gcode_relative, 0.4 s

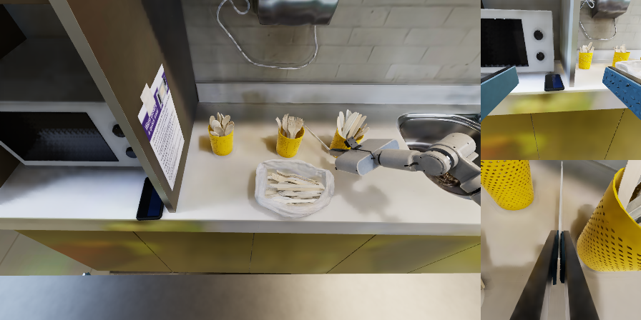R 583 -335 64, 67 32 -67, 50 -86 10, 2. L 159 280 135, 100 -9 1, -9 -100 0, 94. Base. Head 0 52. Camera 60 -1 681, 62 0 -78, -1 -100 0

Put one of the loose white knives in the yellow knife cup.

T1 G91 G1 X-1.6 Y-3.1 Z10.9 A-2.4 B-0.3 C1.4 S0.0
